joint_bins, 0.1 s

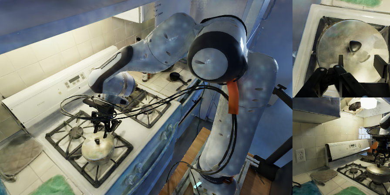R joints 8 8 2 -132 47 127 56, 480 204 129, -11 58 -80, 98 19 0, 56. Camera 31 409 780, 46 -57 -68, -78 -63 0

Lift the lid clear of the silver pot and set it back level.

130 128 129 127 125 132 133 160
